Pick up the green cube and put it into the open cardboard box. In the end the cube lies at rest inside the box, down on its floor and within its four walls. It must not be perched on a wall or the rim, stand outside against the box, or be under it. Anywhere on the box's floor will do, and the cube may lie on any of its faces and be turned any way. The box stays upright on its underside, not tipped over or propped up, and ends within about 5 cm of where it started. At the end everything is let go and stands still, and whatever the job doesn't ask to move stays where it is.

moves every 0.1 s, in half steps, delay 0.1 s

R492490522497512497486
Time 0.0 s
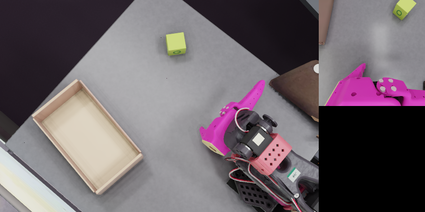C579 R519695281469591527436501423115

R483480545492522494486
R482480556485532491474
R478478565481538492482
R478482567478542492475
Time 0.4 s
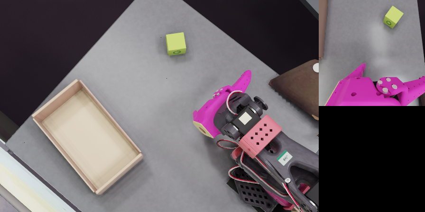C579 R516691288474593527427500432092

R476486569479542494484
R478494565481540495476
R480502558481538495484
R482508554482536497484
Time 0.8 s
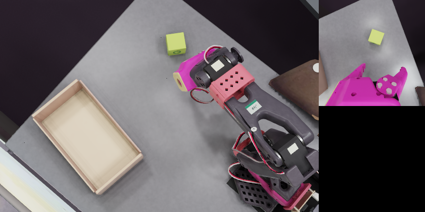C579 R511687302483596523411495455064

R482510548485530497492
R489510534489522496495
R490508529490516498500
R490506526493514498500
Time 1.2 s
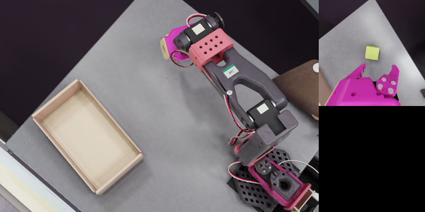C579 R507687311488598517404493473052

R492508522493512498500
R496508517493510498500
R497506515496510498500
R496506514496508498500
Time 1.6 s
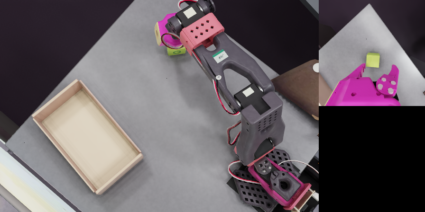C579 R505688315490598515402493480052

R496506514496508498500
R496506514496508498500
R497506513497508500500
R499506506
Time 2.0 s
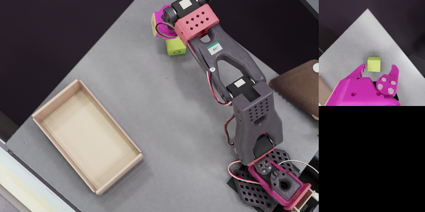C579 R504688318491599514401493485052

R501504502
hold
R503504500
R503504500
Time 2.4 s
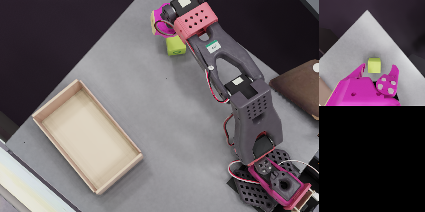C579 R504688319491599514401493486052

R503504500
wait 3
R495506491495498497500
R490512482489496493500
R489522483485494491500
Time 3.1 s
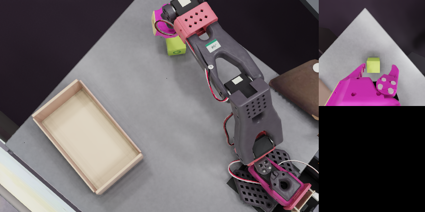C579 R505689318493599511401494487052

R489526486484492490500
R491530489488492492500
R492530494493494495500
R493524495
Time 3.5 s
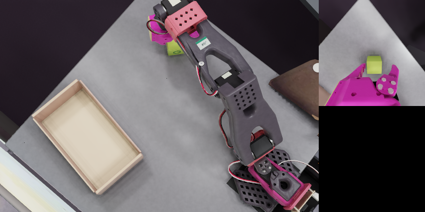C579 R504695316499600500401499486052

R495520497
R495508497501496502460
R496504495500496500460
R493498498501496502460
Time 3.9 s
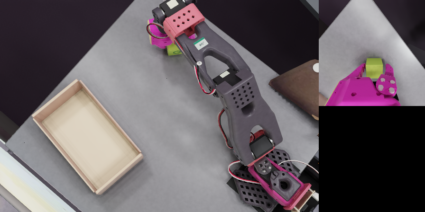C579 R504698316500600499401500486035

R493500498500496500471
R493498498500496500471
R493498498501496502471
R493478498504494502490
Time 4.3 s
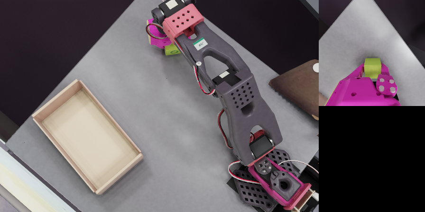C579 R504698316500600500401500485029

R496456495504494502490
R482434481508488506490
R466418468514480511490
R475448476509486508490
